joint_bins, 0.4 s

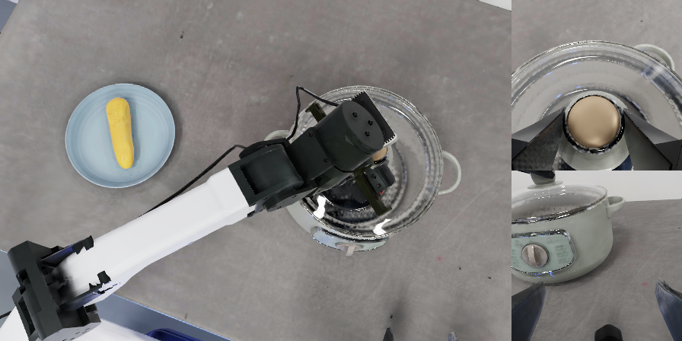R joints 5 1 0 -9 -10 6, 233 -253 118, 94 24 -22, 22 -97 -14, 88. L joints -42 129 127 -40 -2 0, 457 -104 185, 54 -48 -69, -66 -75 0, 45. Camera 227 -10 804, 23 8 -97, 33 -95 0

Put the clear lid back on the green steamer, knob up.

128 128 128 128 128 128 255 129 128 130 127 131 129 194
